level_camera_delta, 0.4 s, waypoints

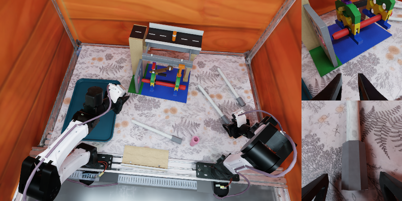R 436 920 353, -34 71 62, 89 2 47, 63. L -107 769 430, 66 42 62, 69 0 -73, 22. Camera 940, 1 88 47, 100 -2 0

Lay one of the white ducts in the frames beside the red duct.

R501502500499500499501 L500500500500500500501
